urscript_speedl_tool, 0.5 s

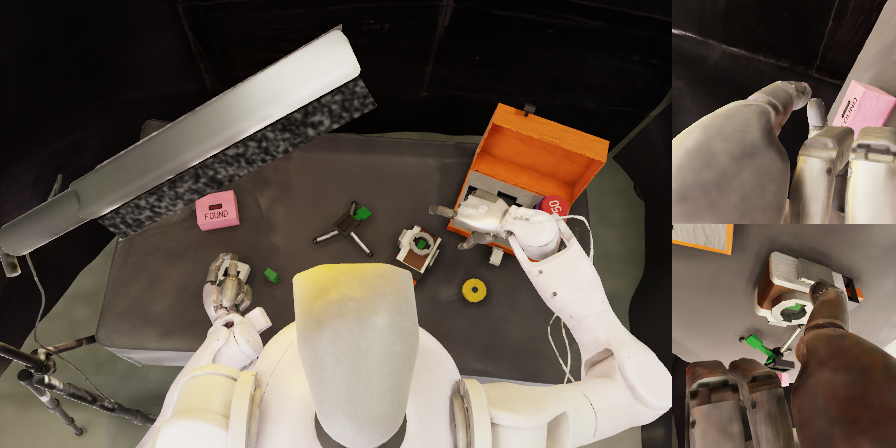R 266 1163 419, -23 97 12, 62 24 -74, 90, tips -52 -53 199, -50 -159 196, -18 -80 97, 2 -80 89, 20 -86 80. L -241 1135 343, 33 -12 94, -54 79 29, 5, tips -34 94 191, -33 107 191, -16 78 99, 5 79 94, 23 83 83. Camera 1272, -1 94 34, 100 1 0

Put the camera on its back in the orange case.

speedl(in_tool([-0.137, -0.003, 0.103, -0.48, 0.15, -0.80]), a=5) # right
rq_move(6) # right
set_thumb([0.000, 0.000, 0.000]) # right
set_index([0.000, 0.000, 0.000]) # right
set_middle([0.000, 0.000, 0.000]) # right
set_ring([0.000, 0.000, 0.000]) # right
set_little([0.000, 0.000, 0.000]) # right
speedl(in_tool([0.000, 0.000, 0.000, 0.00, 0.00, 0.00]), a=5) # left
rq_move(243) # left
set_thumb([0.000, 0.000, 0.000]) # left
set_index([0.000, 0.000, 0.000]) # left
set_middle([0.000, 0.000, 0.000]) # left
set_ring([0.000, 0.000, 0.000]) # left
set_little([0.000, 0.000, 0.000]) # left
